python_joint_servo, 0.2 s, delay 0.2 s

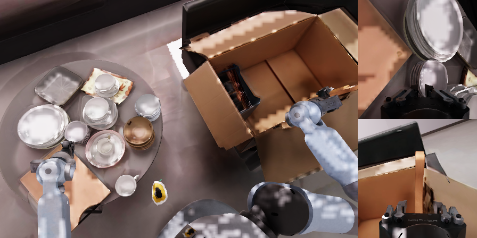R joints -122 53 88 111 97 19 75, 19 -829 239, -18 -88 -45, -90 33 -30, 53. L joints 11 -66 20 -73 -129 7 -55, 695 74 102, 55 -29 -79, 55 -59 60, 15. Camera 136 -23 1134, 28 -28 -92, -71 -70 0
right.servo_j([-2.136, 0.922, 1.530, 1.938, 1.688, 0.325, 1.306])
right.gripper.move(0.053)
left.servo_j([0.189, -1.146, 0.351, -1.270, -2.256, 0.116, -0.964])
left.gripper.move(0.015)

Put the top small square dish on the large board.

right.servo_j([-2.173, 0.943, 1.573, 2.098, 1.662, 0.327, 1.436])
right.gripper.move(0.054)
left.servo_j([0.167, -1.211, 0.371, -1.120, -2.226, 0.148, -0.884])
left.gripper.move(0.011)
